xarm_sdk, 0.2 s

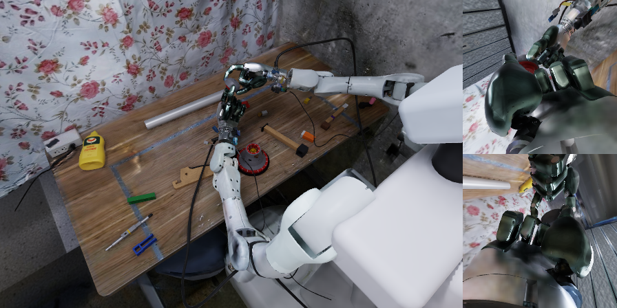R 586 1 317, -9 99 -5, -95 -10 -28, 57, tips 37 -124 246, 39 -197 247, 37 -138 147, 59 -137 142, 72 -143 123. L 579 1 323, 7 -55 83, 72 -55 -42, 56, tips -38 140 233, -37 211 231, -9 153 138, 12 156 132, 27 165 118. Camera -57 482 1002, 47 -35 -81, -59 -80 0
right.set_servo_cartesian([585.7, 1.1, 317.4, -99.9, 73.3, -4.3])
right.set_gripper_position(509)
right.move_thumb(37.3, -124.4, 246.1)
right.move_index(38.8, -196.7, 247.2)
right.move_middle(36.8, -137.6, 146.5)
right.move_ring(59.1, -137.0, 141.9)
right.move_little(72.5, -143.1, 123.0)
left.set_servo_cartesian([578.8, 1.0, 323.2, -26.9, 21.0, -137.9])
left.set_gripper_position(498)
left.move_thumb(-37.6, 140.3, 233.2)
left.move_index(-37.3, 210.6, 231.2)
left.move_middle(-9.2, 153.0, 137.5)
left.move_ring(12.3, 155.6, 131.6)
left.move_little(26.6, 165.2, 118.3)

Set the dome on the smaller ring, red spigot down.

right.set_servo_cartesian([585.7, 1.0, 317.5, -99.8, 73.3, -4.2])
right.set_gripper_position(118)
right.move_thumb(37.3, -124.2, 246.1)
right.move_index(38.9, -196.5, 247.2)
left.set_servo_cartesian([578.7, 1.0, 323.5, -26.9, 21.1, -137.8])
left.set_gripper_position(659)
left.move_thumb(-37.9, 139.7, 233.2)
left.move_index(-37.0, 209.8, 231.2)
left.move_ring(12.3, 155.7, 131.5)
